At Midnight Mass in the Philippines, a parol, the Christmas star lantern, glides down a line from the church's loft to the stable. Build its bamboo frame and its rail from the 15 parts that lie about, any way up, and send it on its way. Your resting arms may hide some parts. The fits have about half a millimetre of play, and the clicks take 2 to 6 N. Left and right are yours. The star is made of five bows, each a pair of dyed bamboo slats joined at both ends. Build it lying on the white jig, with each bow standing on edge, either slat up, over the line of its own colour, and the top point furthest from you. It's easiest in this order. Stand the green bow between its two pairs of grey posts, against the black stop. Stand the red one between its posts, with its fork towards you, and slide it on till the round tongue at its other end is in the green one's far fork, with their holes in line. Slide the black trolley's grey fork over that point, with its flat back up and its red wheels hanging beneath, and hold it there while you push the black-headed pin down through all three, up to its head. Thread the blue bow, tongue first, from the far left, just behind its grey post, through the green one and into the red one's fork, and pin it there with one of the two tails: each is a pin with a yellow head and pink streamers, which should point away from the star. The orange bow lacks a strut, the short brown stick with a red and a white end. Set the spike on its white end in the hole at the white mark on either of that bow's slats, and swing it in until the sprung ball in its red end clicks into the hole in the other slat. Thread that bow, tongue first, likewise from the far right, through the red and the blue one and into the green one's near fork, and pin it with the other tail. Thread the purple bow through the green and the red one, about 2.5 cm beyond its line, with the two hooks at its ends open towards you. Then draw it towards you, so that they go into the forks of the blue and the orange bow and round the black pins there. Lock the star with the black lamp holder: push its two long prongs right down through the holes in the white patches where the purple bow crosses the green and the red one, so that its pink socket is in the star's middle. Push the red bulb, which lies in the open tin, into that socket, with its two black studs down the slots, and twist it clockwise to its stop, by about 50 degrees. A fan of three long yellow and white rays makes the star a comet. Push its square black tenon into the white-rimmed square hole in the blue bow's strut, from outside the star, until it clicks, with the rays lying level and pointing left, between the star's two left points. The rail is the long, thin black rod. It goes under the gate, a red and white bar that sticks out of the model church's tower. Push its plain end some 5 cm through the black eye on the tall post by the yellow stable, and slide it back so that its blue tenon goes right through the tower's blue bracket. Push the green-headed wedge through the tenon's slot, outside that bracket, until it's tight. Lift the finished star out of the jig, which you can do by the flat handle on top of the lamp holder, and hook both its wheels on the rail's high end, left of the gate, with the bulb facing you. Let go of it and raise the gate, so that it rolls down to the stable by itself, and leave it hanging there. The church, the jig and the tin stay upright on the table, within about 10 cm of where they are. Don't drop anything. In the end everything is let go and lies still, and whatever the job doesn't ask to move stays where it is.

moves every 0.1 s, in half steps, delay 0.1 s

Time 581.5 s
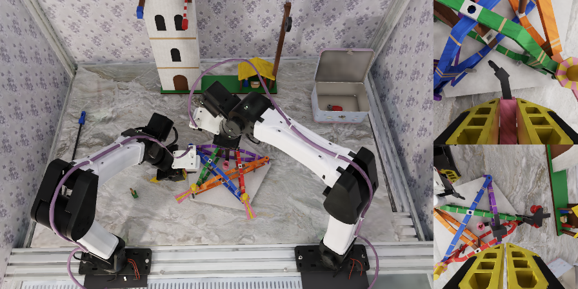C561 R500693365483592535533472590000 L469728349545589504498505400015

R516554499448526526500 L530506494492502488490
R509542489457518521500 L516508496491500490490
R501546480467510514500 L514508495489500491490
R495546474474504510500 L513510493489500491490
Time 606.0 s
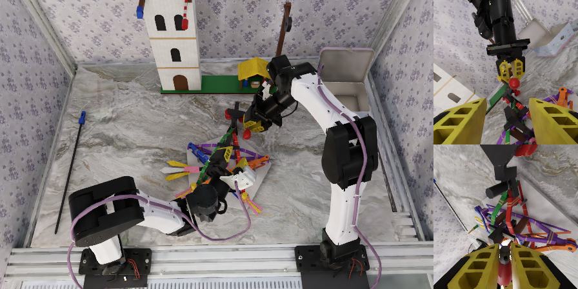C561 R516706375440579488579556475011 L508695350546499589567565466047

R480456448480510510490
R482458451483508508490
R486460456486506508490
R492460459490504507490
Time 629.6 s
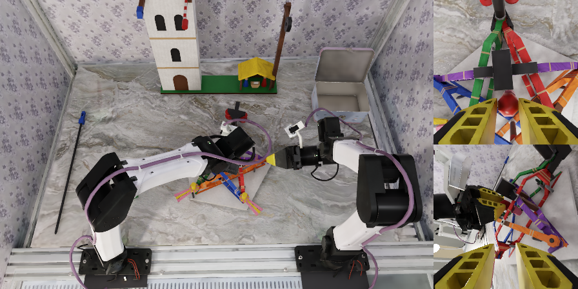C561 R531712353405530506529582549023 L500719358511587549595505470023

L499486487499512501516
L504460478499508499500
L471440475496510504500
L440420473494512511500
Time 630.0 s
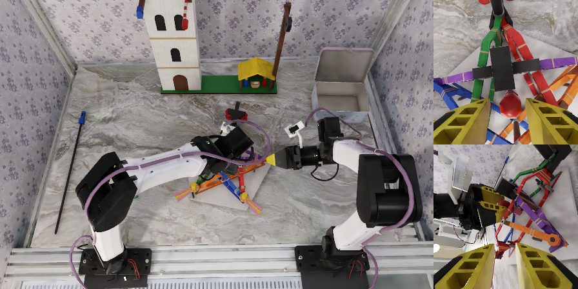C561 R531712353405530506529582549023 L499719358510587547594507466039

L419420482491514514500
L405436495489516515500
L400458500486518521500
L434474490487518515500
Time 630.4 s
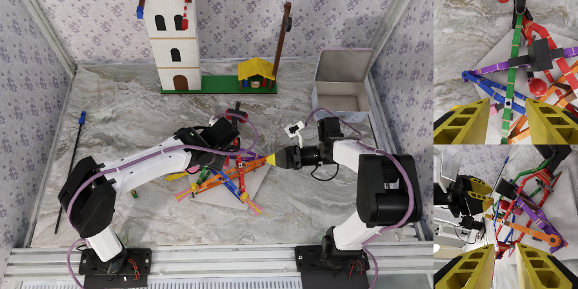C561 R531712353405530506529582549023 L485712359505590544592513462039

L436484477485522516500
L430486472484524515500
L416486471482526516500
L405488471481528518500
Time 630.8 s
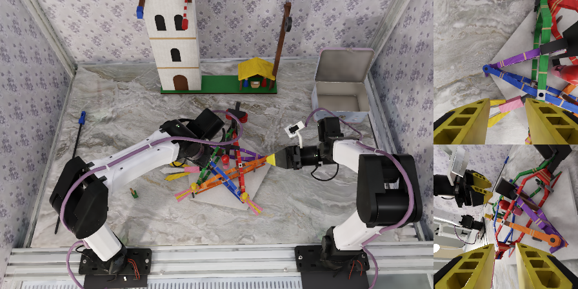C561 R531712353405530506529582549023 L474713360500593537587519454039

L409494466479532519500
L422496460478532517500
L425498454477534516500
L426498449475536515500
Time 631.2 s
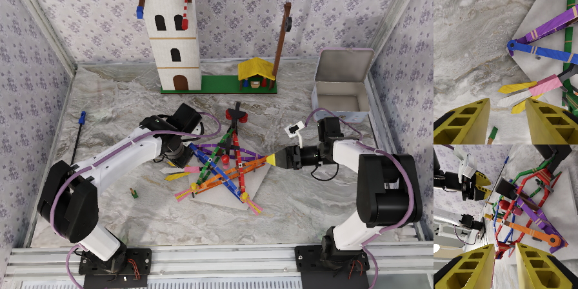C561 R531712353405530506529582549023 L460715358493595529579523443039

L430496448477532510500
L432496443476534509500
L432498438474536507500
L440498438476534506500
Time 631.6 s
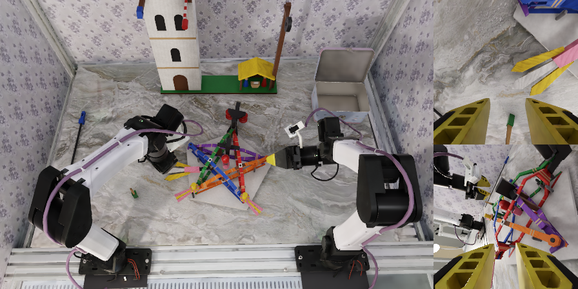C561 R531712353405530506529582549023 L447717353490597520569521431039

L442500431473534503500
L449498433472534502500
L453498432473532500500
L470492444479526498500
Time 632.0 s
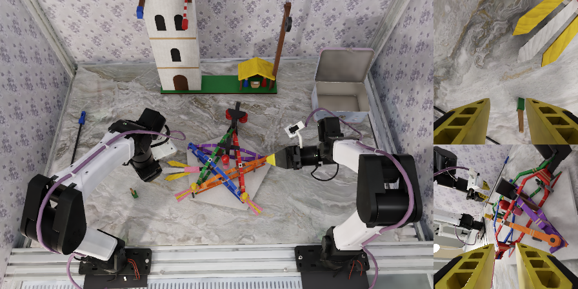C561 R531712353405530506529582549023 L437720347488599510558515420039

L480490445480522496500
L484490447482520495500
L484492447482518495500
L485490448483516494500
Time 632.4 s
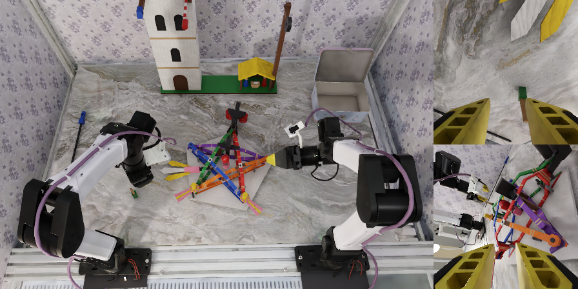C561 R531712353405530506529582549023 L433721343488599505551510415039

L489488453486512494500
L492488456486510494500
L495488456487510495500
L495490456487510495500
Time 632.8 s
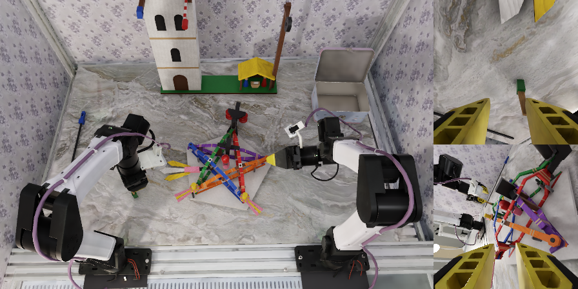C561 R531712353405530506529582549023 L430721341489599502547507412039

L495488456487510495500
L497486462489506494500
L501486466489504494500
L506486468490502495500
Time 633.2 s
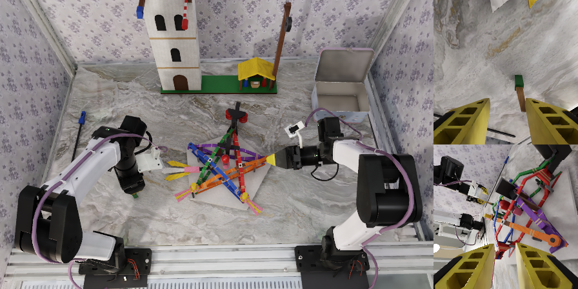C561 R531712353405530506529582549023 L429722339489599500544505410039

L506486468492502494500
L506486468492502494500
L507486469492502494500
L505488473492500497500
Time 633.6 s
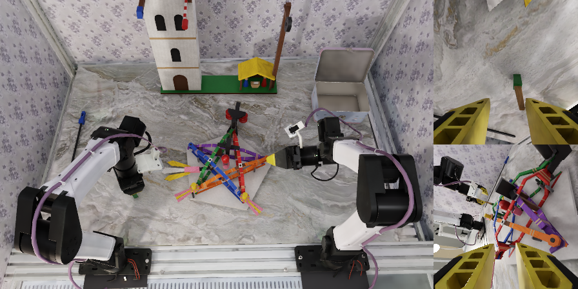C561 R531712353405530506529582549023 L429721338490600499543504410039

L502492479493500498500
L502496487
L502496496
hold
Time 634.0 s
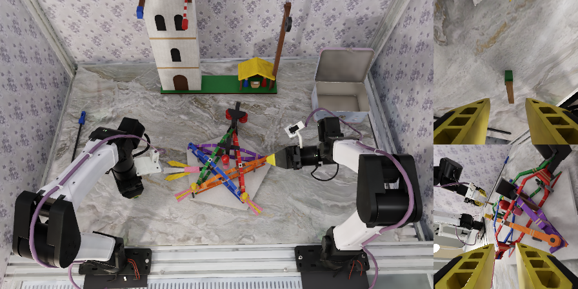C561 R531712353405530506529582549023 L429720335491600496543500410039

hold
L500498506
L500498506
L500498506
L501498504
L501498504
L500498506
L500498506
L501518510504500499500
L502540514507500499500
L501556513507500499500
L500564508
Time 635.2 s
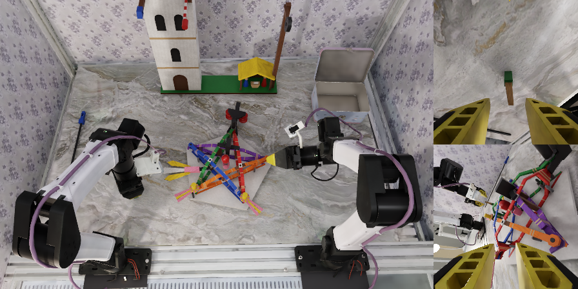C561 R531712353405530506529582549023 L429723335491600496543500410039

L501552510
L501548513
L500544511
L500542508
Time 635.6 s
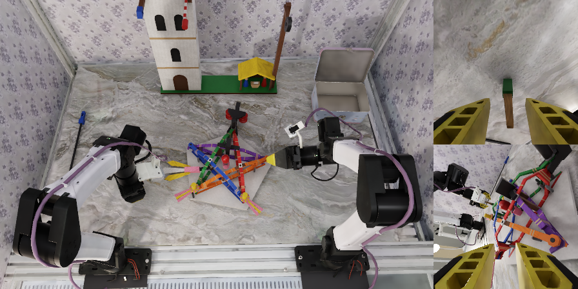C561 R531712353405530506529582549023 L429728335492600498543502410039

L500534506
L498532504500500500500
L499532501
L497536497496500501500
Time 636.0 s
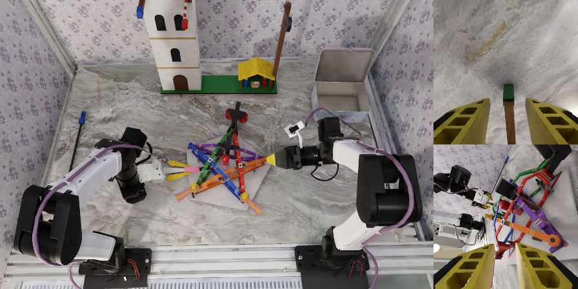C561 R531712353405530506529582549023 L429731335492600498543502410039

L496536496
L496530498
L497524500
L497520500
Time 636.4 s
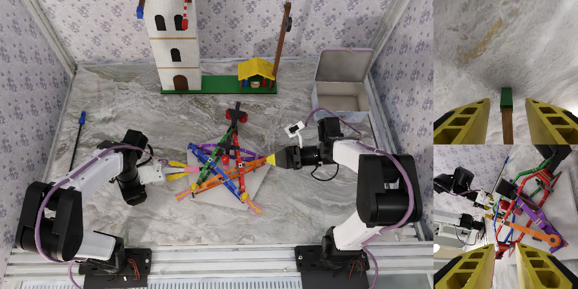C561 R531712353405530506529582549023 L429733334491600497543501410039

L497520500
L496520498
L496520498
L497516500
